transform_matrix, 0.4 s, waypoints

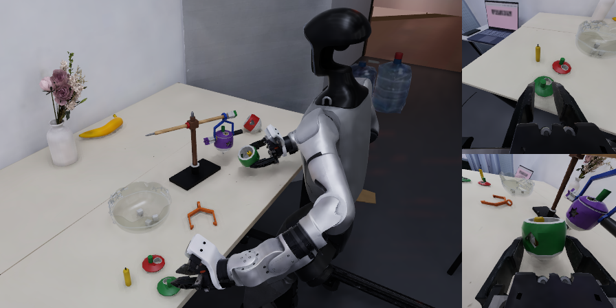R 244 -20 62, 67 69 -28, 74 -62 26, 60. L 149 449 52, 87 28 -41, 31 -95 2, 26. Camera -264 889 718, 46 -72 -52, -84 -54 0
right matrix: -0.007 0.738 0.674 0.244 0.379 -0.622 0.685 -0.020 0.926 0.260 -0.275 0.062; gripper: 0.060
left matrix: 0.386 0.311 0.869 0.149 0.142 -0.950 0.277 0.449 0.912 0.016 -0.410 0.052; gripper: 0.026

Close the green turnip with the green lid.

right matrix: -0.007 0.739 0.674 0.244 0.379 -0.622 0.685 -0.020 0.926 0.260 -0.275 0.062; gripper: 0.045
left matrix: 0.391 0.312 0.866 0.155 0.133 -0.950 0.282 0.452 0.911 0.005 -0.413 0.034; gripper: 0.027
